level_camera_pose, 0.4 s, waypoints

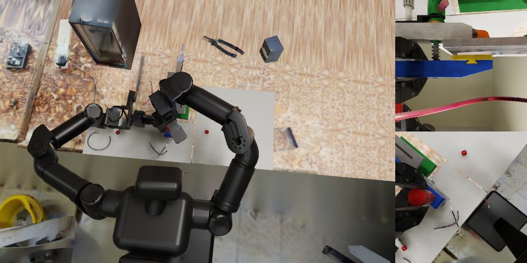R -123 1220 373, -2 100 1, -84 -1 -54, 30. L -121 1299 420, 100 2 -9, 2 -100 -1, 26. Camera 1445, 0 96 28, 100 0 0
R469805343498600501416499446030 L470825355600502491502400499026

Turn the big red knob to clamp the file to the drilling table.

R470805343498600500401498488000 L470825355600501491501400499000
